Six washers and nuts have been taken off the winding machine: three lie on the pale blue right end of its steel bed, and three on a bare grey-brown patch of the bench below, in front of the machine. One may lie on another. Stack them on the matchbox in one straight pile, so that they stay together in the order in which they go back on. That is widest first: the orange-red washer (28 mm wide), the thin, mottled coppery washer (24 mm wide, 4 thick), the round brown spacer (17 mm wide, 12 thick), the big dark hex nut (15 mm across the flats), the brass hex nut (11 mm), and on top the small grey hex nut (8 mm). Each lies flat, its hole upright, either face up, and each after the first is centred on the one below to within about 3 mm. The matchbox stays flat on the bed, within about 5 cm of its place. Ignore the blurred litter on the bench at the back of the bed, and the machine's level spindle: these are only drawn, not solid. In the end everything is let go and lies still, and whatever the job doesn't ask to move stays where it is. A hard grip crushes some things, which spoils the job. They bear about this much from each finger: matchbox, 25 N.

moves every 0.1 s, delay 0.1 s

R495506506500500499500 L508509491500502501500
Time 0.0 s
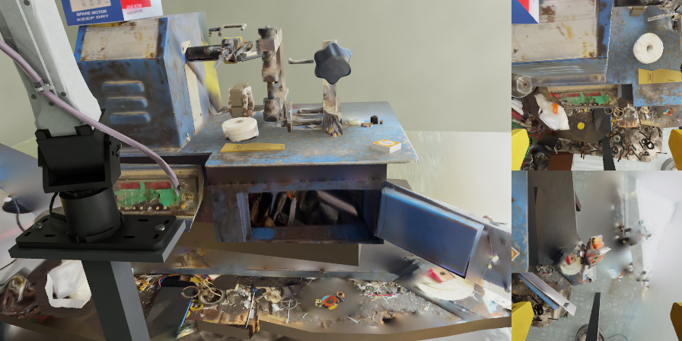C523 R619498404506589544598502482094 L448495435511588546598499479094

R491511512500501497500 L516517482499505501500
R488514515500501497495 L522520476500507501495
R489513514500502498495 L523517475503507501495
R490512513 L523518475503507500500
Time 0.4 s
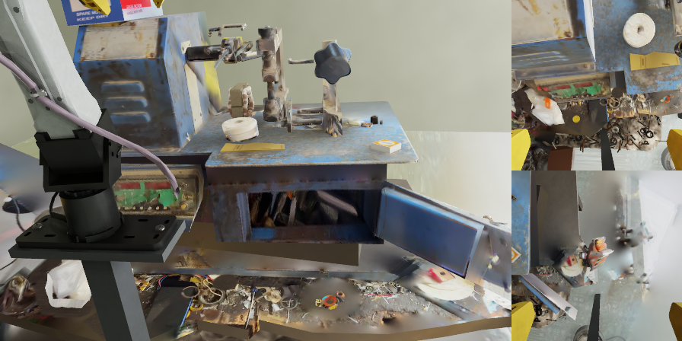C523 R615503408506590544599501485090 L454503428514590541595499470090

R494508510 L514511484502504500500
R493510511500501500495 L514512486502503500500
R491513515501501499495 L517516485502504500500
R487517518500500500500 L521522479501506500500
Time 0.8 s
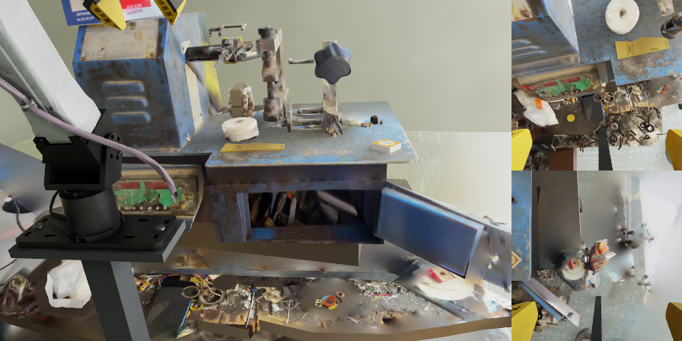C523 R612505411507589545599500485086 L460509422516591539593499463090

R491513512 L514513486502503500500
R492512513500501500495 L514514487502503500495
R490512516501501499495 L517518487502504500495
R486516518 L521524482501506500500
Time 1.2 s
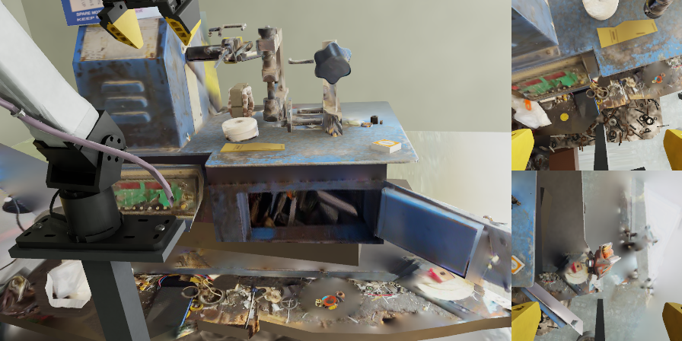C523 R609510416506589545599501486082 L466516416519591537590500456086

R491513512 L513515489
R491513512500501500495 L513516491501502499500
R490513516501501499495 L517520491502503499500
R486516518 L521527485501506500500
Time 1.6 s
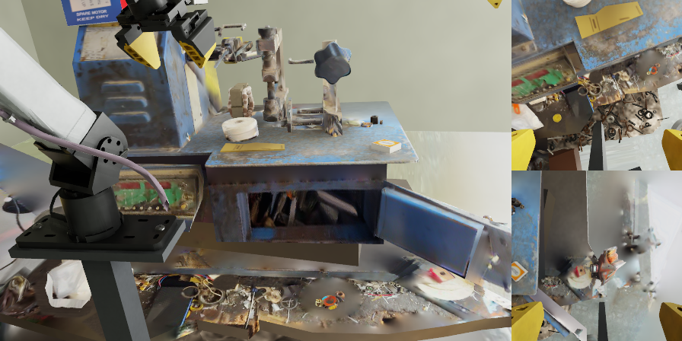C523 R605514420505589545599500487078 L472524411521592534586500449085

R491514512 L513517490
R492513512500501500495 L513517493501502499495
R490512516501500500495 L517521494502503499495
R486516519 L520529489500506500500
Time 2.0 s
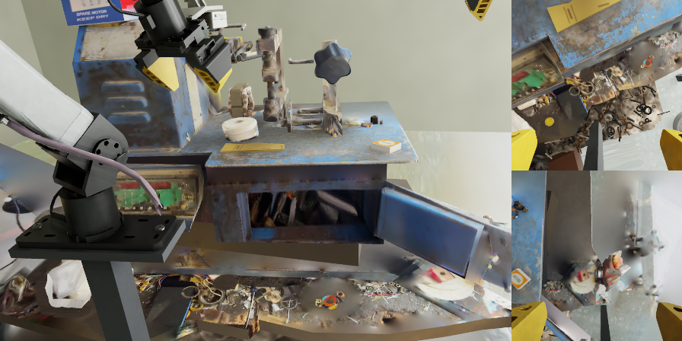C523 R601519426505589546599500489072 L478534406523592531581500441081

R490514512 L513520493500503500500
R490514512 L513521495500503500495
R489513515501500499500 L517525495501505500495
R486517519 L520533492500507501500
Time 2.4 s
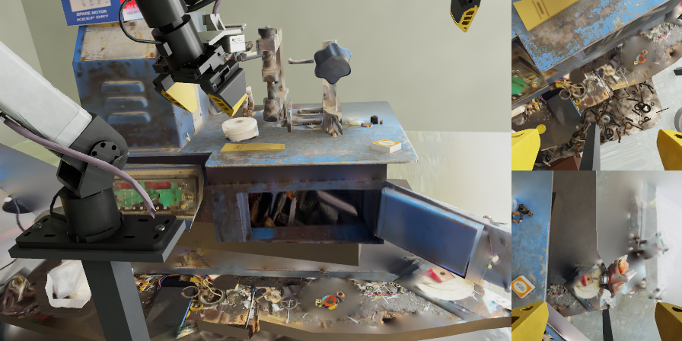C523 R597523429504589545599501490072 L483541403525592529577500436077

R490514512 L513523494500504501500
R491514512499500499495 L512524495500504501500
R489513515501500499495 L516525497501505499500
R486516519501500499494 L518534495500507500500
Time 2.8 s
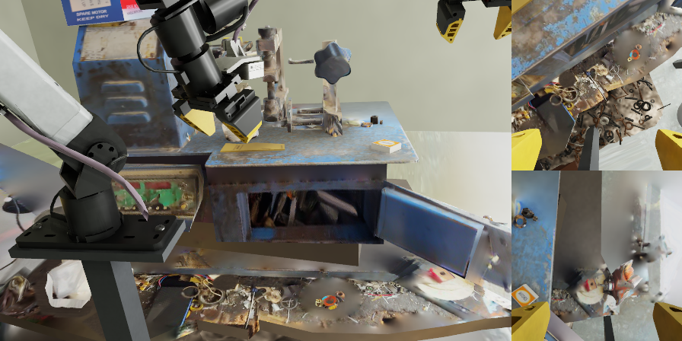C523 R593528435504589545600500492068 L489552401526593527571500430076

R490513513 L511525495500505501500
R490513513500501499494 L512525495500506500495
R489513516501500499500 L516528496501507498495
R485516519 L518536495501509499500
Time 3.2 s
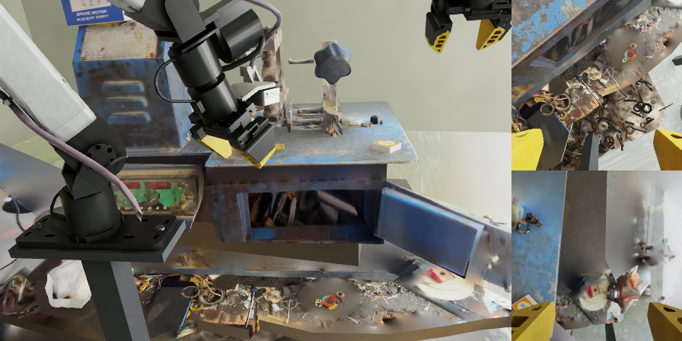C523 R590533438503589545600500493062 L493561400528592526568500426073

R490511514 L510526494500508501500
R489509516 L510525494500509500500
R488506521503500500500 L516528496501510498500
R485509524503499500500 L517537495501511498500
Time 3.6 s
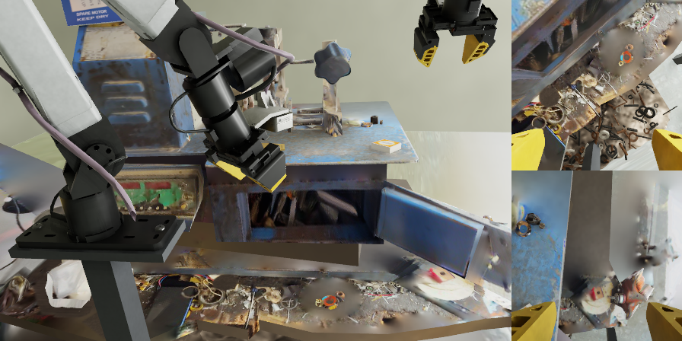C523 R586540442503590543600499494061 L499572400532591526562501422072

R488503520504500500500 L509528493500509500500
R488501521505500500495 L508527493500509500495
R486501524505500500495 L514529496501511497495
R484506527504500500494 L516538496501512497500
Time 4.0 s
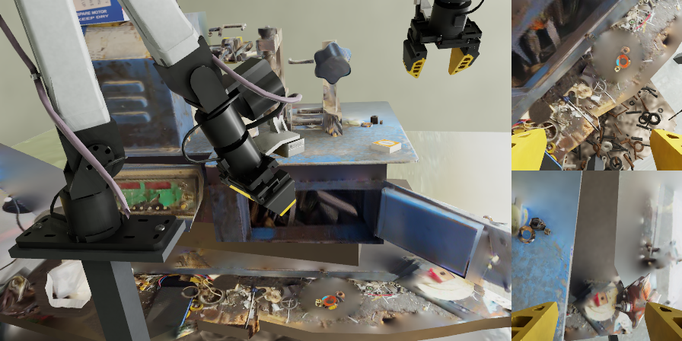C523 R583544446502590543600500495057 L502582400535590525557501418068

R487503521503500500500 L507529493500510499500
R487502521504500500495 L507528493500510499495
R486501524505500500500 L513530496501511495495
R483505528505500500500 L515539496501513495500
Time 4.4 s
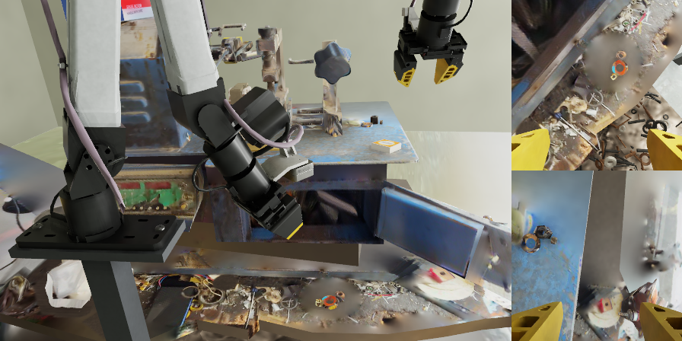C523 R579549450502590543600499497051 L505592400540588525550501413064

R487503521504500500500 L507529494500511499500
R487504520504500500500 L508528496500510498500
R485503522504500500500 L519527502502511492500
R482506525504500500500 L520537502502512492500
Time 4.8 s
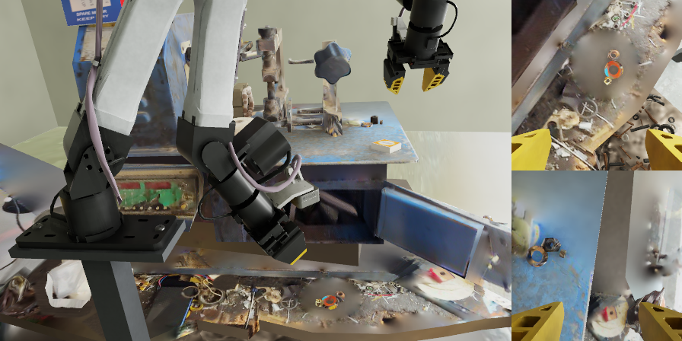C523 R575554455501590543600499498050 L508605399547586522540501408063

R486504519504500500500 L514527501501509495500
R487503518504501500495 L516524503501509495495
R488501518505501500495 L520522505502508492495
R487502519504501500500 L520525506502508492500
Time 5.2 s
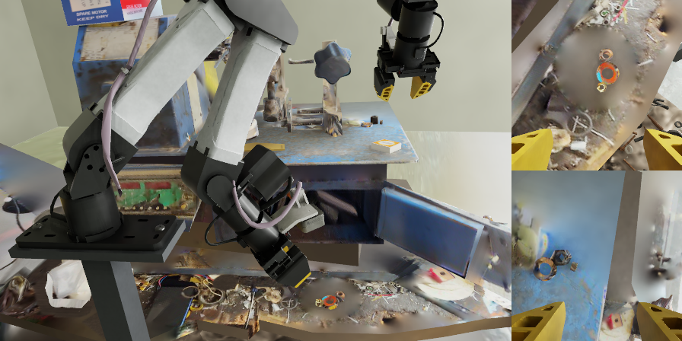C523 R571558458501590544600499499046 L512615400553583519533501406058

R488502516503501500500 L515523503501508494500
R491499515504501500500 L513516503501506495500
R492497513504501500500 L515511504501505495500
R491497514504501500500 L515509503501504495500
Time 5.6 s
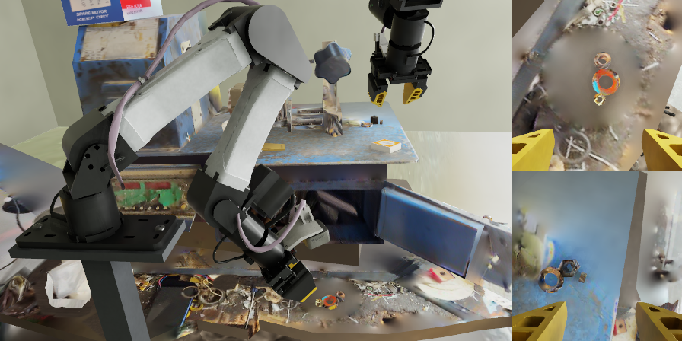C523 R569560460501590543600499499046 L513623400555582517529501404058

R491498514504501500500 L515507504501504495500
R491498513504500500500 L513507503500503495500
R492497512504501500500 L512506502500503495500
R492496513504501500500 L512506502501503496500
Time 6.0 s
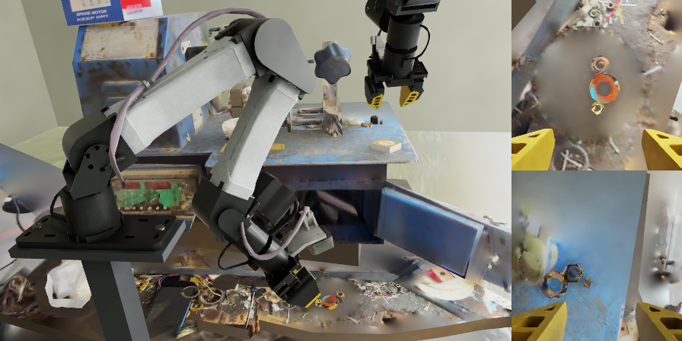C523 R568562461501590543600499500046 L515625400557581516527500404058

R491497513504501500500 L512506503501503496500
R492496513504501500500 L512504503501503496500
R494495512504501500500 L510502502501503496500
R495494511504501500500 L509499502500502496500
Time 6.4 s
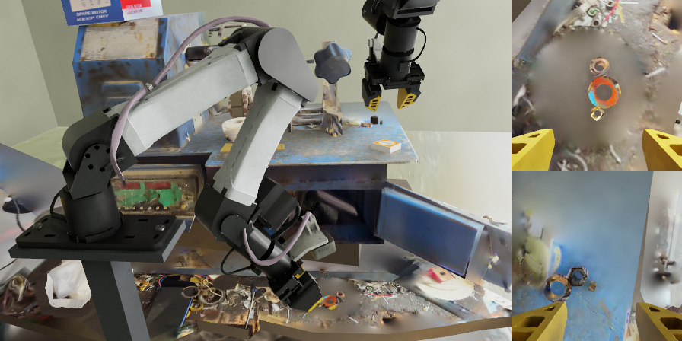C523 R567563461501590543600499500046 L516628400558580516526500403058

R495493511504501500500 L509499502500502497500
R495493511504501500500 L509499502500502497500
R495493511504500500500 L509499502500502497500
R496495508503500500500 L506499501
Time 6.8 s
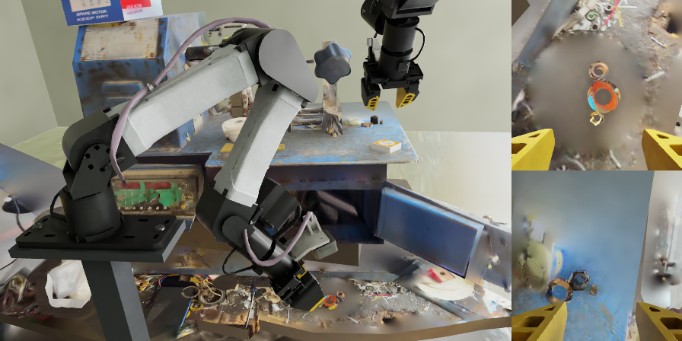C523 R566562462501590545600499499046 L518627401559579516525500403058

R498497504 L502500500
R500499502
hold
hold
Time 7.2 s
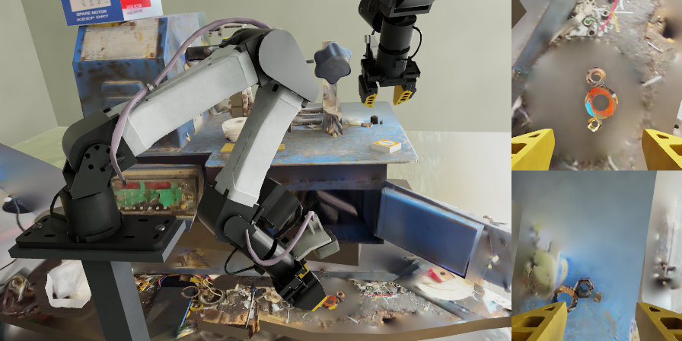C523 R565561464501589546600499499046 L518627400560579514524499403058

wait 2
R499502501501493501500
R497504502503486501500
R497508500502480500500
R497514492499476499500
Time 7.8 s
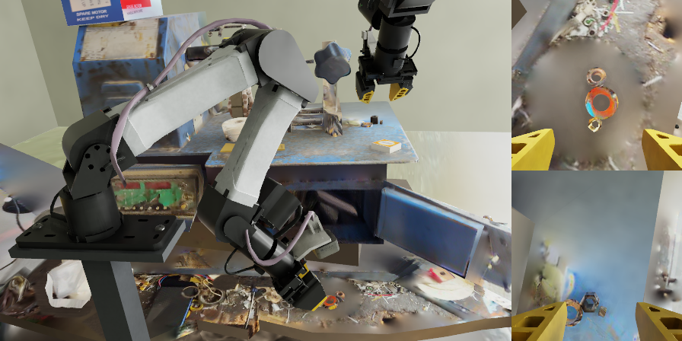C523 R564560467498586552600499505046 L518627401560578514524499403058

R498514491499474500500
R499514492499473500500
R499514492499473501500
R497515492500472501500
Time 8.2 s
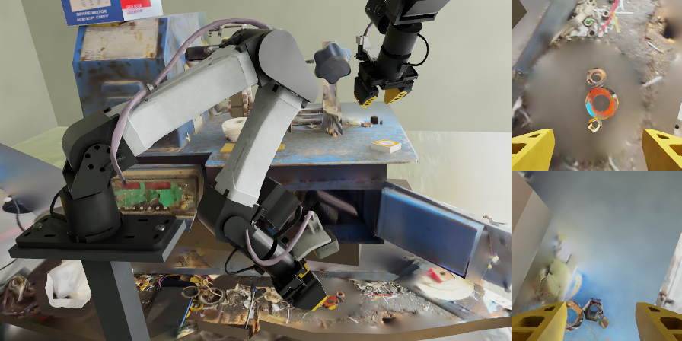C523 R563562468487584553596498526046 L518627401560578514524499403058

R496520491499474502500
R496524490498477502500
R497524489496483502500
R498522489496488501500
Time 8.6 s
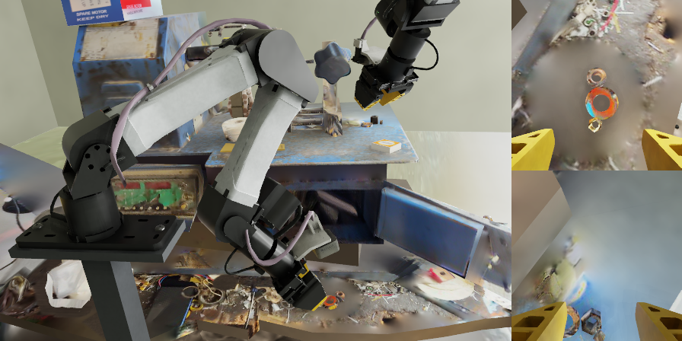C523 R562564470476582551589498546046 L518627401560578514524499403058

R499515490497492501500
R501511491497495502500
R502509491497496502500
R502509491497497502500
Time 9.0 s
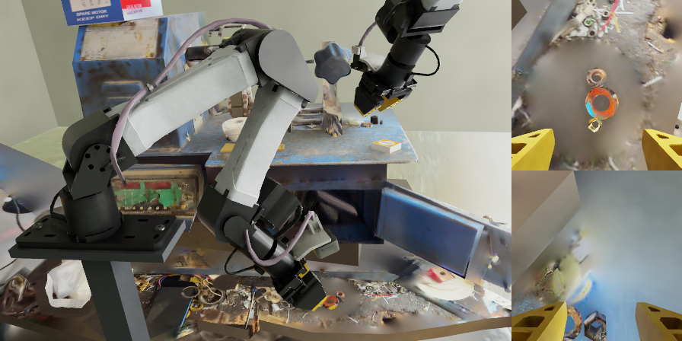C523 R561567469473583549586498551046 L518627401560578514524499403058

R503509491497497502495
R503509491497497502495
R503508492497498501492
R501505494498498501492
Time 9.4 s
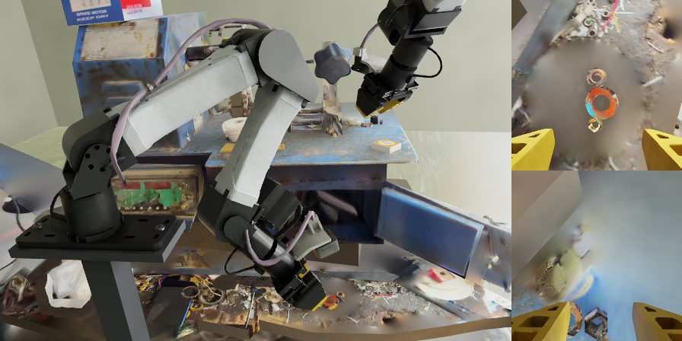C523 R561568468471583548585499553040 L518627401560578514524499403058

R499502497499499500492
R500501498499500500494
hold
hold
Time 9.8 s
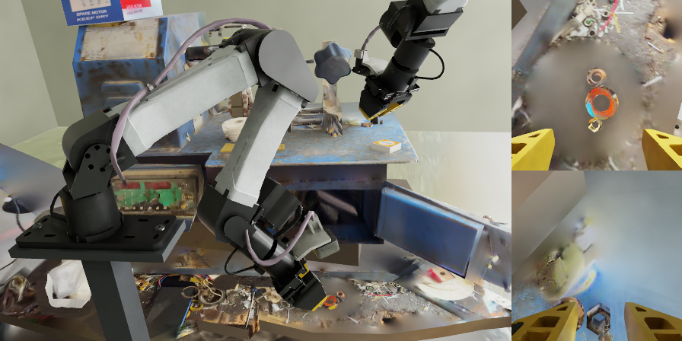C523 R561569468470583547584500554030 L518627401560578514524499403058

hold
hold
R500500499500500500495
R500500500500500500495
R500500500500500500492
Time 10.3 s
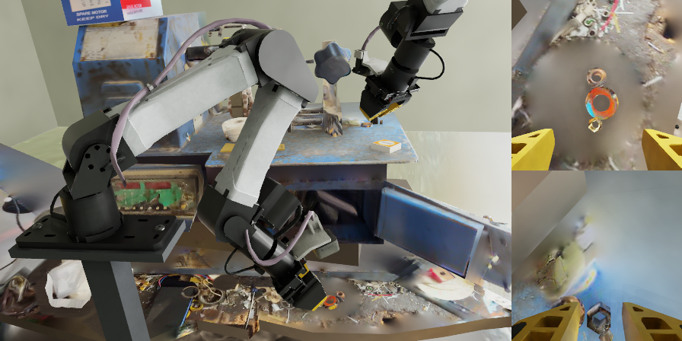C523 R561569467470583546584500554026 L518627401560578514524499403058

R500499500500500500492
R500499500500500500492
R500499500500500500492
R500499501500500500493
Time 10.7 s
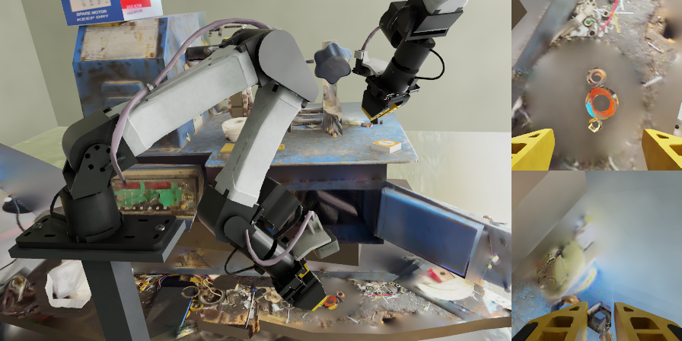C523 R561569467470584546584500554015 L518627401560578514524499403058

R500499501500500500494
R500499501501500500495
R500499501501500500495
R500480502503500501506
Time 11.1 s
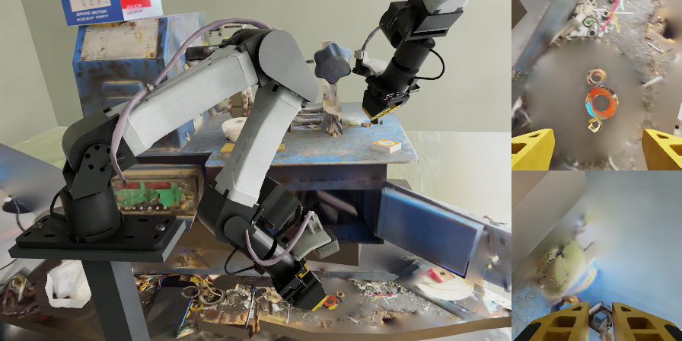C523 R561569467470584546584500554013 L518627401560578514524499403058

R499460504506500501500
R501456493506500501500
R502454485508500502500
R504461472508500502500
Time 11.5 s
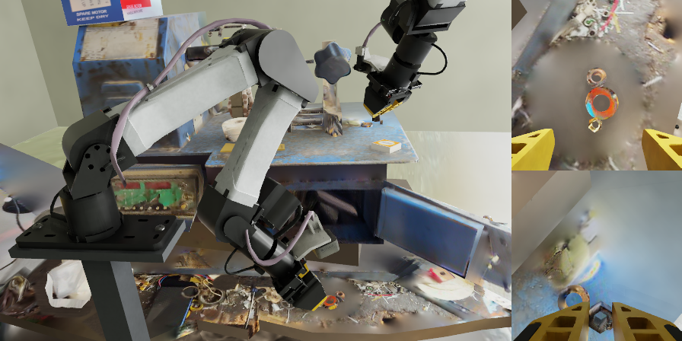C523 R562566464470584545584501554013 L518627401560578514524499403058

R505474467506500501500
R504483471504500501500
R503494481503500501500
R501500489503500501500
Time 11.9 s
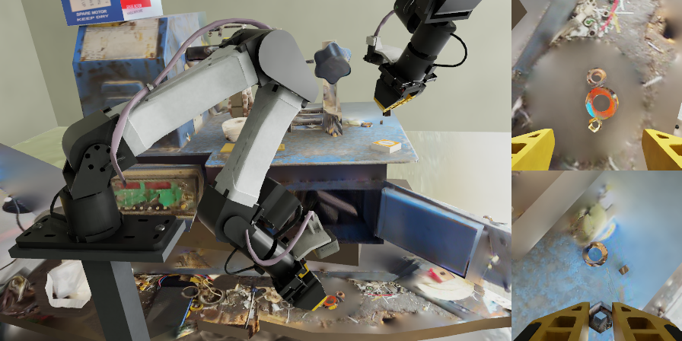C523 R564561454470583547584500554013 L518627401560578514524499403058

R500504493502500500500
R500500495
R499498499
R499499500502500500500
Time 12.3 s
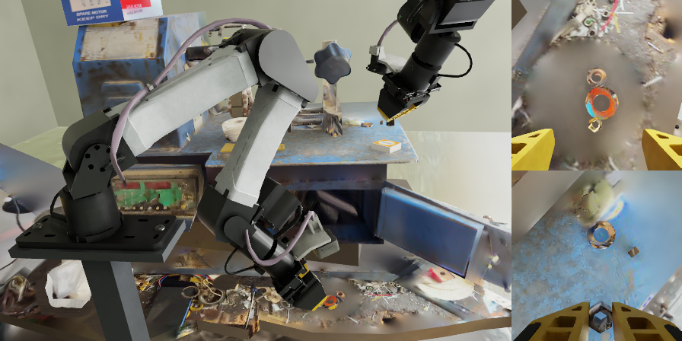C523 R565566450470584546584501554013 L518627401560578514524499403058

R499500501
R499501501
R499504500501500500500
R499506499
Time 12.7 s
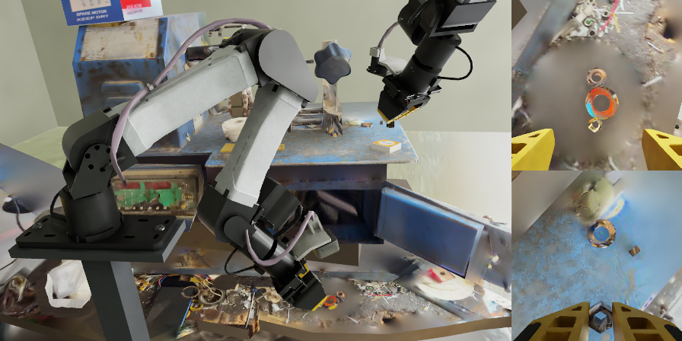C523 R565566450470583547584500554013 L518627401560578514524499403058

R499507500
R499508500
R499507499
R499505499
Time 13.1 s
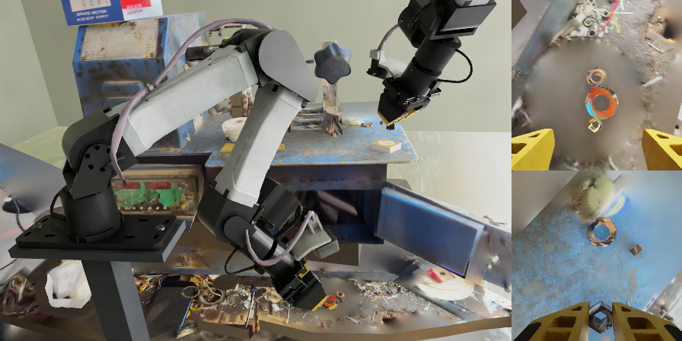C523 R565568450470583547584500554013 L518627401560578514524499403058

R499503500
R499503501
R499503500
R499502499
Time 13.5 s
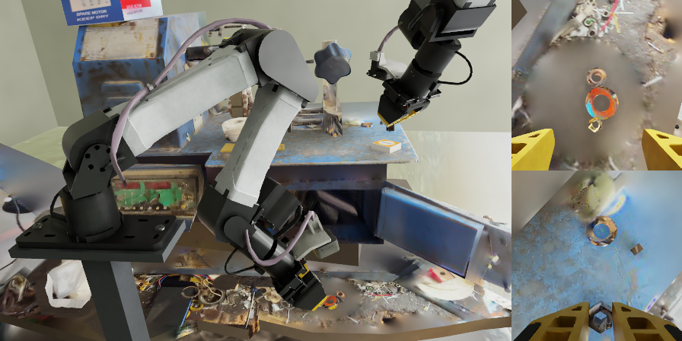C523 R565568450470583547584500554013 L518627401560578514524499403058

hold
hold
hold
R500499501500500500530
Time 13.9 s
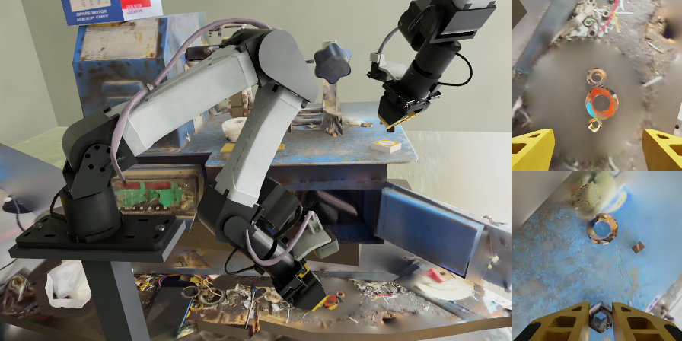C523 R565569450470583547584500554014 L518627401560578514524499403058

R500499501500500500530
R500481503502500500516
R499463505505500501500
R498451508507497502500
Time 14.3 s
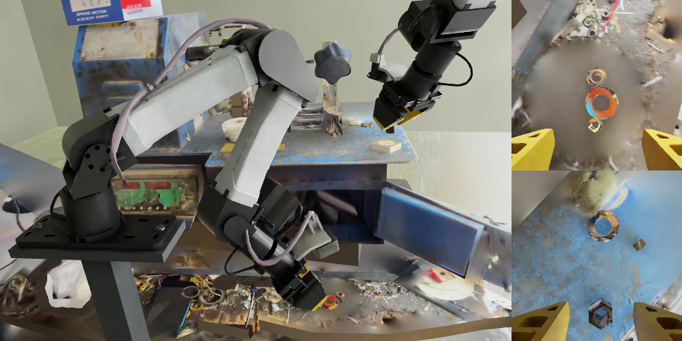C523 R565569449470584545584501554042 L518627401560578514524499403058

R496438514510494502500
R492442520512486503500
R490452521512479504500
R489467518510475504505
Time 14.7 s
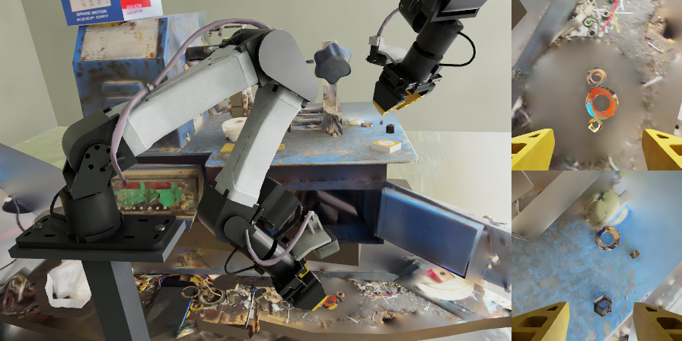C523 R564558451465582545579500561042 L518627401560578514524499403058

R486477516508472504505
R482488515505471504500
R479493513504470504500
R477492513504472505500
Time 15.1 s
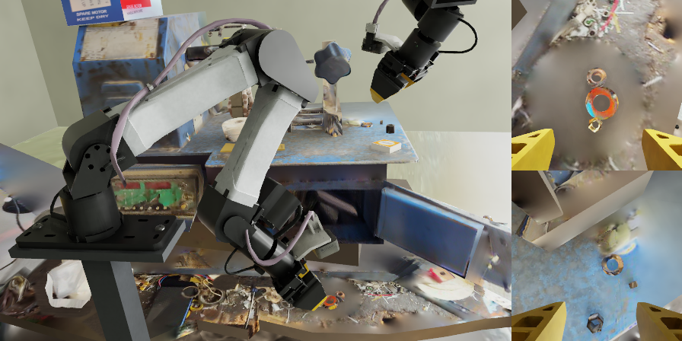C523 R561556454454581537564501577047 L518627401560578514524499403058

R477489513505475505500
R479488512506478505500
R484488509506484504500
R489491508505487504505
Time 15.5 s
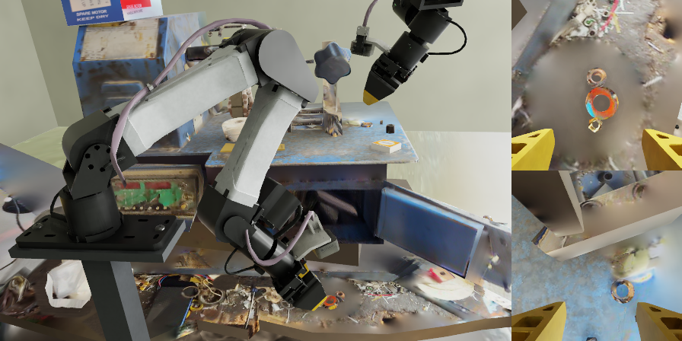C523 R555556457444579525544502590047 L518627401560578514524499403058

R493493508503490503505
R494496509502491503500
R495497509502491503500
R496497510503491503500
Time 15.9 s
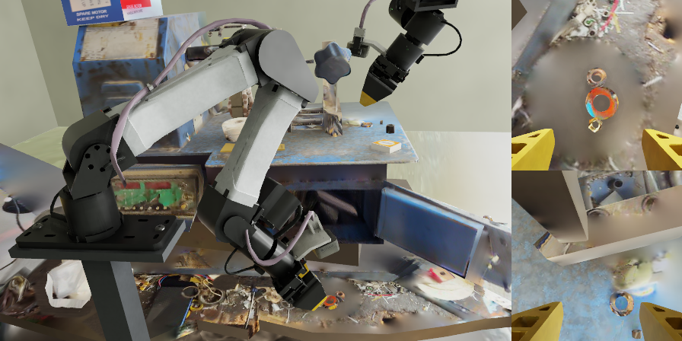C523 R554557458442579521537503593051 L518627401560578514524499403058

R498496510503492503500
R499493508503495503500
R499491506503497503500
R499490505502498503500
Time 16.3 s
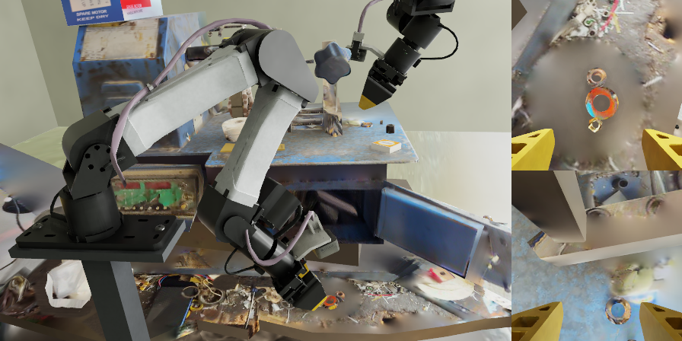C523 R553559460441579517531503595051 L518627401560578514524499403058

R499490505502498503500
R499490505502498503500
R499493503
R499497501
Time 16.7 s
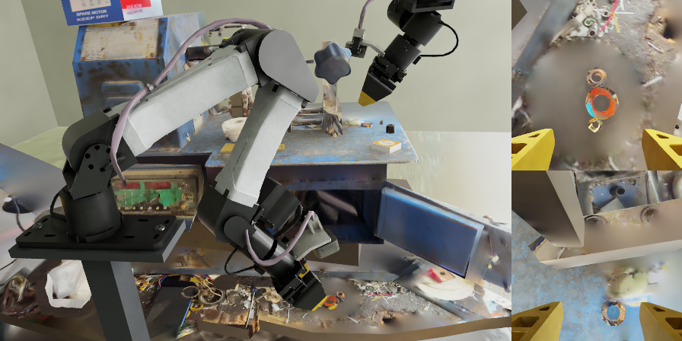C523 R553557461439577518530502595051 L518627401560578514524499403058

hold
hold
hold
hold
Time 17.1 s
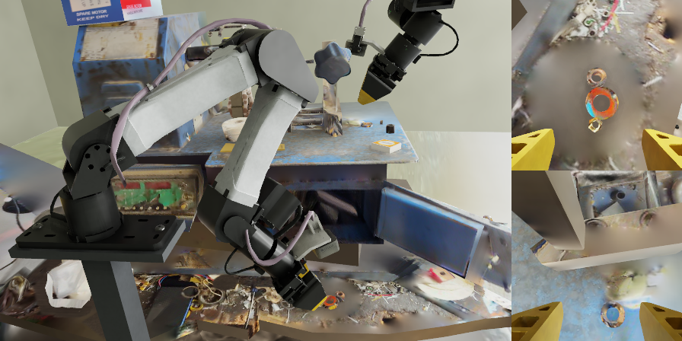C523 R553557461438577517529502596051 L518627401560578514524499403058

hold
R503511502 L507505501501500498500
R505522504 L513510502501500497500
R507531505 L516515502501501497500
R508535503 L517515501500501497500
R506531499 L514513499
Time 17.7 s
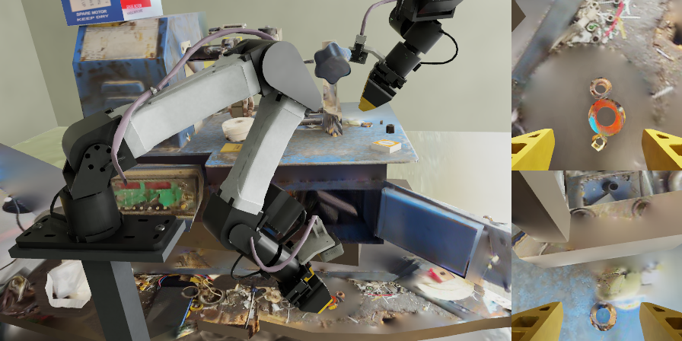C523 R554562464438576519530500596051 L522631402563576516524500403058

R504528496 L512511497500501498500
R501523494 L508509496
R500520494 L506508496
R501515493 L505504496
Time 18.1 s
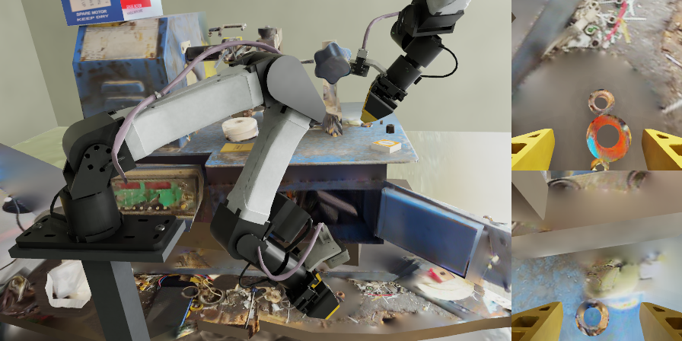C523 R555568465438576519530500596051 L524635403564575516524500403058

R501512493 L505502496
R501510493 L504501496
R501510493 L503501496
R501510493498501500495 L503501496500501500495
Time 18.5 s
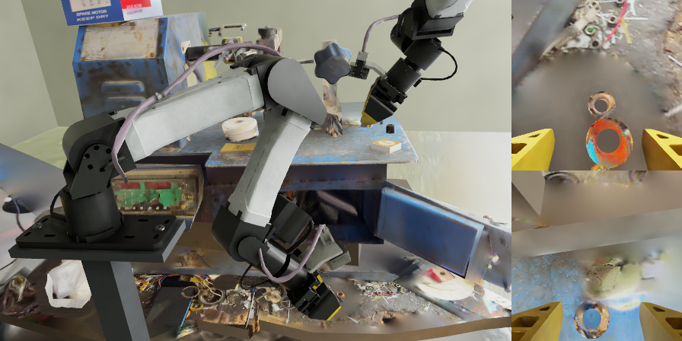C523 R555569465438576519529500596051 L525635403564575516524500403058

R501510493498501500495 L503501495500501500495
R501507494498501499492 L502500496500501500492
R500501498499501500492 L501500498499501500492
R500501498499501499494 L500500500499500500492
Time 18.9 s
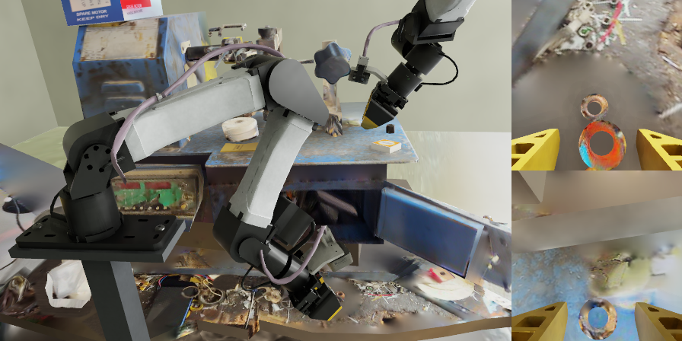C523 R555571464438576518529501596043 L526636402564575516524500403049

R500501498 L500500500500500500495
R500501498
R500501498
R500501498
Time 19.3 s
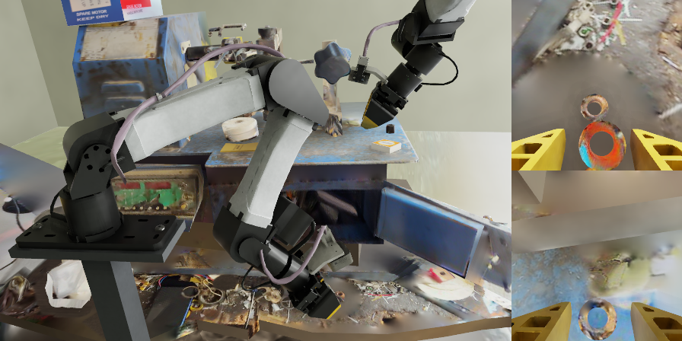C523 R555571464438576518529501596039 L526636402564575516524500403042

R500501498
R501501498499501499495 L500500500500500500495
R502501499499501499495 L500500500500500500495
R502501499500500499492 L500500500500500500492
